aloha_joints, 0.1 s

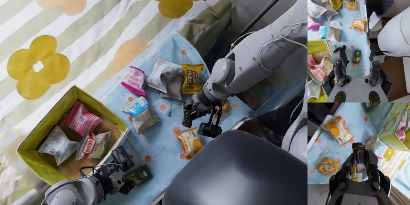R joints -137 53 95 -125 -70 2 -10, 251 -152 155, 0 57 -82, 71 57 40, 30. L joints 1 -25 25 -118 28 -37 -15, 237 95 209, -20 -72 -66, -97 8 21, 66. Camera 223 29 1179, 14 -12 -98, -66 -75 0
[0.011, -0.443, 0.431, -2.059, 0.490, -0.653, -0.260, 0.55, -2.387, 0.924, 1.655, -2.187, -1.217, 0.034, -0.179, 0.25]

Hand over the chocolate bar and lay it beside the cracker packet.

[0.063, -0.439, 0.424, -2.002, 0.455, -0.680, -0.127, 0.62, -2.381, 0.836, 1.629, -2.162, -1.289, 0.123, -0.312, 0.20]
